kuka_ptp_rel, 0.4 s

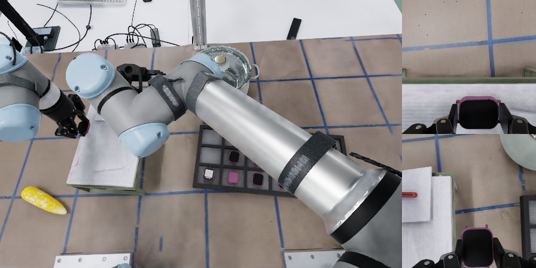R joints 131 -62 76 -114 -101 46, 498 160 228, 25 -3 -97, -10 -99 0, 38. L joints -72 -94 -110 -65 90 -68, 506 391 179, 0 0 -100, 100 -8 0, 51. Camera 178 -25 813, 41 4 -91, -2 -100 -5

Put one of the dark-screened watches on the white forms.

R: GRIP(19.3)
L: PTP_REL {A1 -0.02, A2 -0.15, A3 -0.09, A4 0.23, A5 0.00, A6 -0.02}
L: GRIP(19.0)
